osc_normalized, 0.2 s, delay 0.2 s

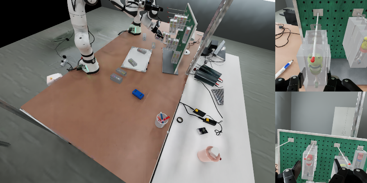R 486 78 527, 94 34 -9, 35 -92 15, 72. L 505 265 193, 80 26 -54, 31 -95 0, 46. Camera 851 -1152 876, -24 55 -80, 88 47 6

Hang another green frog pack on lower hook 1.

[-0.039, -0.098, -0.074, -0.129, 0.034, 0.024, -0.61, -0.003, -0.001, 0.007, 0.003, -0.001, -0.002, 0.71]
